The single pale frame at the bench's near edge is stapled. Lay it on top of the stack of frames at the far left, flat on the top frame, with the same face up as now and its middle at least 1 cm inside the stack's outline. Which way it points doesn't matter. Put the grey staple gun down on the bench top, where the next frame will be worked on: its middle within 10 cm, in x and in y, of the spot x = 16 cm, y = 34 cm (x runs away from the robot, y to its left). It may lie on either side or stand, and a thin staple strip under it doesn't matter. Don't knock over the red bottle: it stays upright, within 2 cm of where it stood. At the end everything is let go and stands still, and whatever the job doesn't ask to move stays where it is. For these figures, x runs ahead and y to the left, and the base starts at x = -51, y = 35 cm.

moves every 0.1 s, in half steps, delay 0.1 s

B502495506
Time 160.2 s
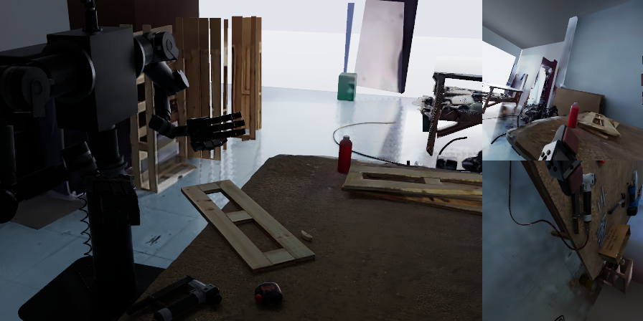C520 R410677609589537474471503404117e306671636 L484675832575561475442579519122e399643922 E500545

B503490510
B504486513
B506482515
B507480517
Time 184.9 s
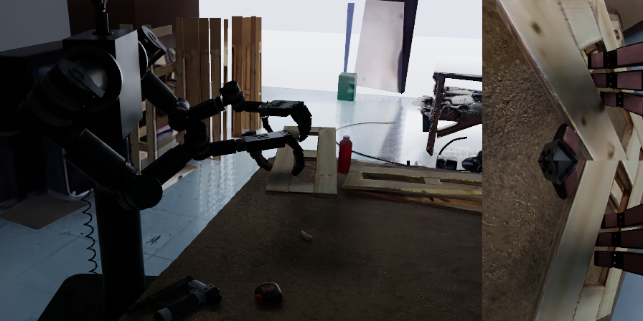C520 R534665698550538578579516441054e416660626 L549666789495539408401484498057e427661844 E500545

B514518496
B514518496
B514518496
B515518496
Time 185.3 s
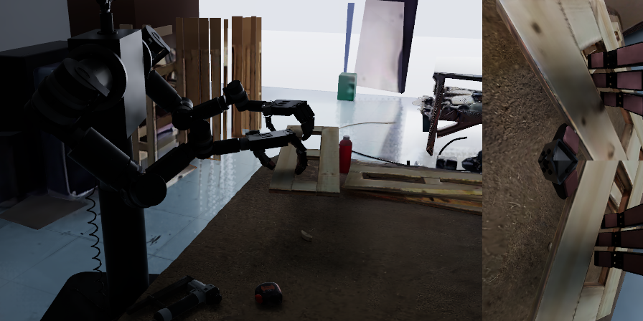C520 R537665701551538577579516440054e419660630 L552666792495539408401484499057e431661848 E500545

B515518496
B515518497
B514518497
B514518496
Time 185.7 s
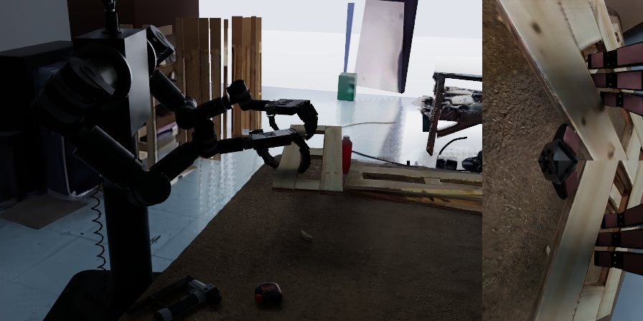C520 R541665704551538577578516440054e422660634 L556666795494539408401484499057e435661851 E500545

B514518496
B514518496
B514518496
B514518497
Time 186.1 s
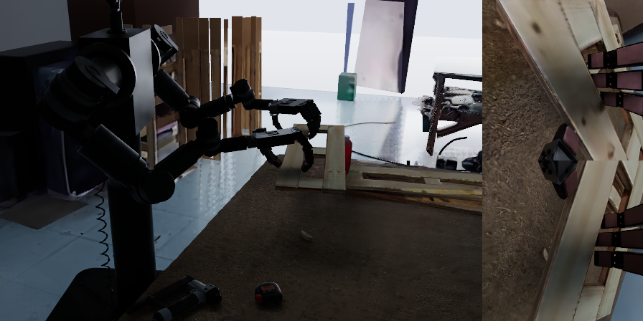C520 R544665707552538577578516440054e424660638 L560666798494539408401484500057e439661855 E500545

B514518497
B514518497
B514518497
B514518496
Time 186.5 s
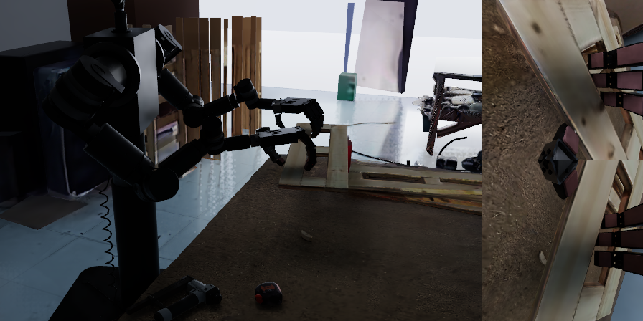C520 R547665710552538576578516439054e427660641 L563666801493539408401484500057e443661858 E500545

B514517496
B514517496
B515517496
B515518496
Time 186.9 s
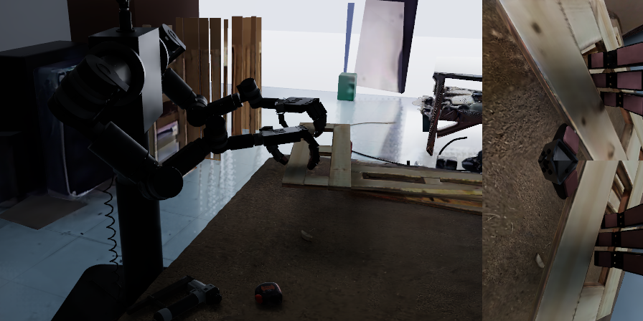C520 R550665713552538576577516439054e430660645 L567666804493539408401484501057e447661862 E500545

B515518496
B514518497
B514518497
B514518497
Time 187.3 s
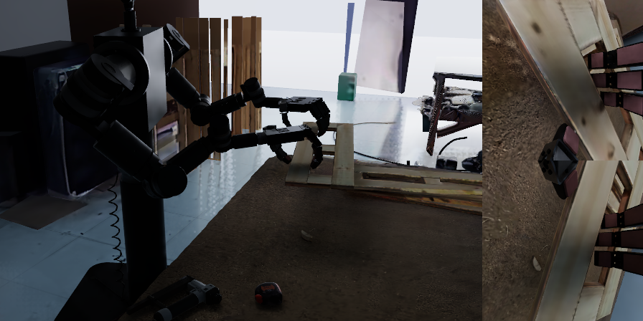C520 R553665716553538576577516438054e433660648 L571666806492539408401484501057e451661865 E500545

B514518496
B514518496
B514518496
B514518496
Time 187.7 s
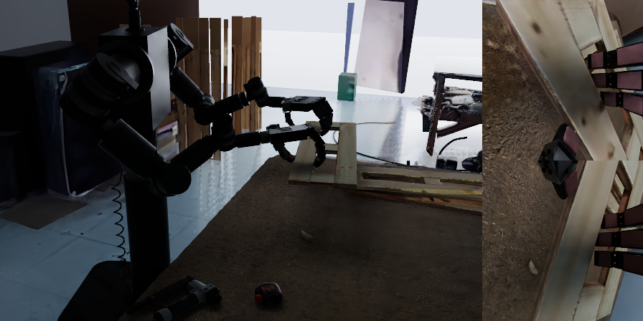C520 R557665719553538576577516438054e436660652 L574666809492539408401484502057e455661869 E500545

B514518497
B514518497
B514518497
B515518496
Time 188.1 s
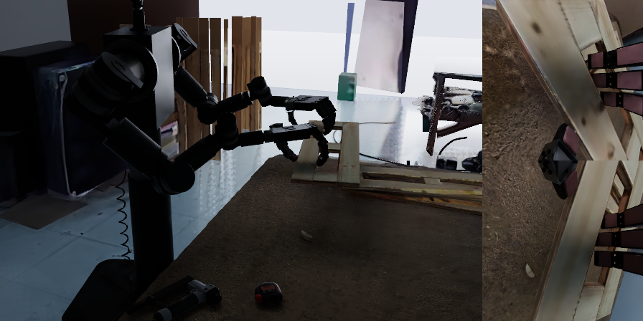C520 R560665722554538575576516437054e439660656 L578666812491539408401484502057e459661872 E500545

B515518496
B515518496
B514518496
B514518497
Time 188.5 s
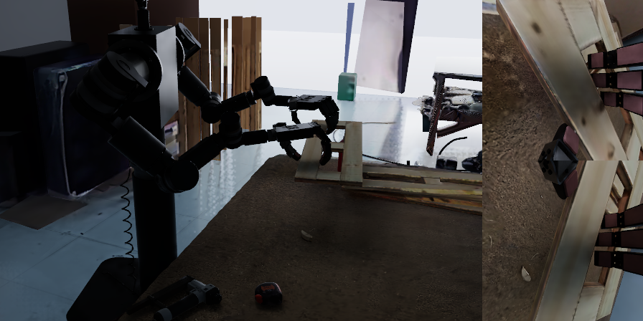C520 R563665725554538575576516437054e442660659 L582666815491539408401484503057e463661876 E500545

B514518497
B514518496
B514518496
B514518496
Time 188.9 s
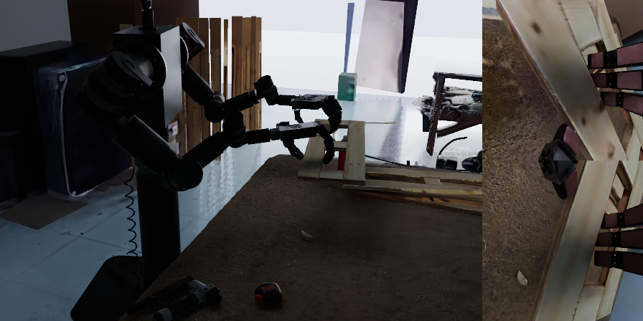C520 R566665728554538575576516437054e444660663 L586666818490539409401484503057e467661879 E500545

B514518496
B514518496
B514518497
B514518497
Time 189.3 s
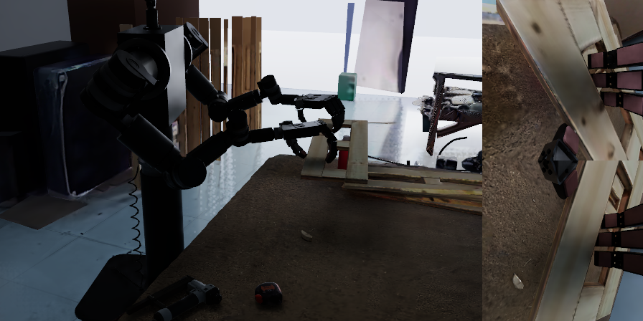C520 R570665731555538574575516436054e447660666 L589666820490539409401484504057e471661883 E500545

B514518497
B514518497
B514518496
B514518496
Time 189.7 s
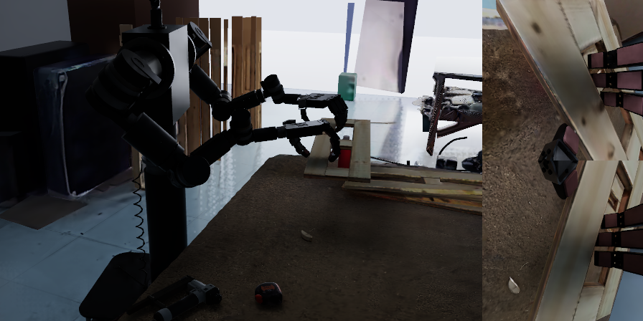C520 R573665734555538574575516436054e450660670 L593666823489539409401484504057e475661886 E500545

B515518496
B515518496
B515518497
B514518497
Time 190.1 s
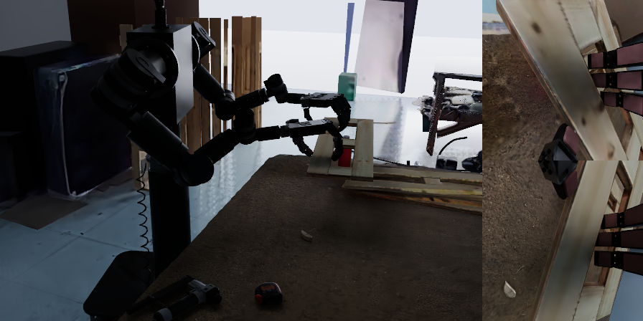C520 R576665737556538574575516435054e453660673 L597666826489539409401484505057e480661889 E500545

B514518496
B514518496
B514518496
B514518497
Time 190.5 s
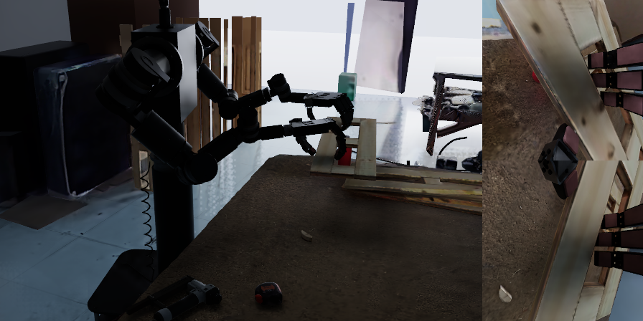C520 R580665739556538574574516435054e456660677 L601666829488539409401484506057e484661893 E500545

B514518496
B514518496
B514518496
B514518497
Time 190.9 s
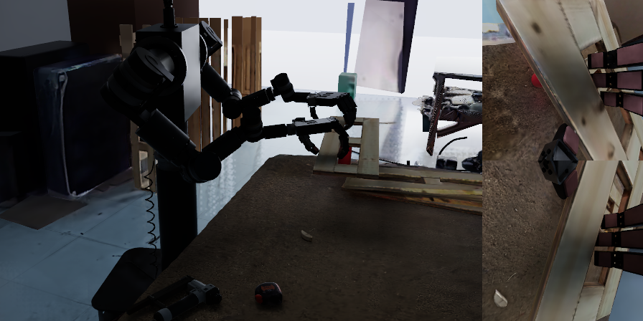C520 R583665742556538573574516435054e459660680 L605666831488539409402484506057e488661896 E500545

B514518497
B514518497
B514518496
B514518496
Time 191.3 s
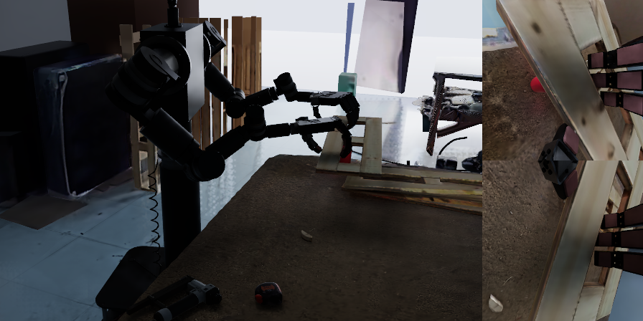C520 R586665745557538573574516434054e462660684 L608666834487539409402484507057e492661900 E500545

B514518496
B514518496
B514518496
B514518497
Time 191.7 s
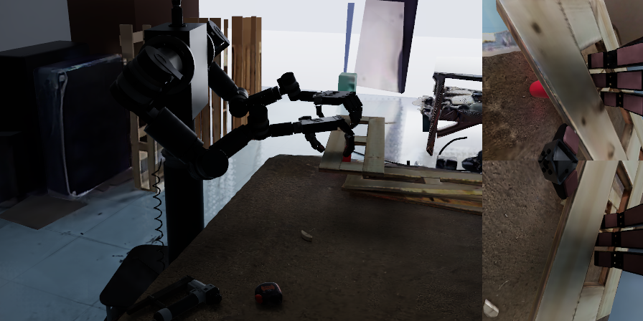C520 R589665748557538573573516434054e465660687 L612666837487539409402484507057e496661903 E500545

B514518497
B515518497
B515518496
B515518496
